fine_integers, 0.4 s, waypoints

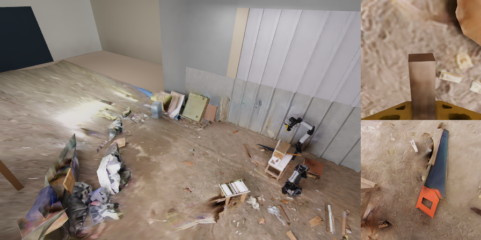R 275 -314 305, 46 -1 -89, -2 -100 0, 94. L 209 575 -198, 1 0 -100, 23 97 0, 15. Camera 1019 2453 2089, 32 -75 -58, -92 -39 0
27455,-31356,30493,30470,-236,7438,9433,20932,57535,-19840,3608,31147,44,1468

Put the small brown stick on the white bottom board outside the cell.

27447,-31352,30500,30471,-233,7440,9440,21105,57608,-18729,3642,31103,223,0
